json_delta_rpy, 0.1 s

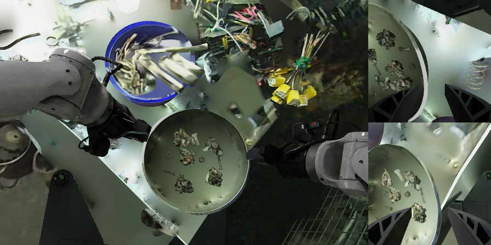R 310 -233 95, 18 47 -87, -4 -88 -48, 45. L 333 39 79, 0 -45 -89, 20 87 -45, 44. Camera 104 6 852, 34 -8 -94, 11 -99 13

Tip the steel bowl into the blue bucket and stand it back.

{"right": {"position": {"x": -2.6, "y": -1.1, "z": -1.4}, "rotation": {"roll": 0.3, "pitch": 0.3, "yaw": -0.2}, "grip": 0.49}, "left": {"position": {"x": -0.3, "y": -1.3, "z": 0.2}, "rotation": {"roll": -0.6, "pitch": 0.2, "yaw": 0.1}}}
